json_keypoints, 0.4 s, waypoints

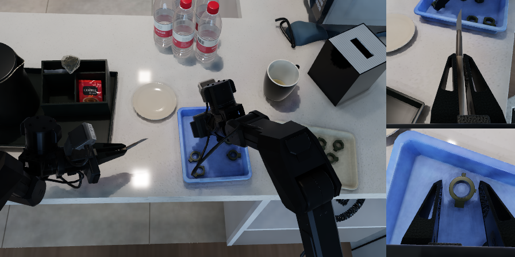R 498 -111 17, 55 21 -81, 35 -94 0, 38. L 379 95 90, 33 -89 -31, -94 -34 0, 8. Camera 11 6 885, 47 -9 -88, -4 -100 8
{"right": {"points": [432.3, -135.7, 114.9, 487.6, -83.6, 17.6, 508.0, -137.7, 17.3]}, "left": {"points": [339.8, 202.5, 127.0, 365.7, 90.3, 90.4, 392.3, 100.0, 90.3]}}

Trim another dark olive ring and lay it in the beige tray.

{"right": {"points": [431.3, -136.2, 112.7, 486.8, -84.8, 15.1, 506.6, -139.0, 14.9]}, "left": {"points": [339.9, 202.4, 127.1, 369.6, 91.6, 90.4, 388.4, 98.5, 90.4]}}
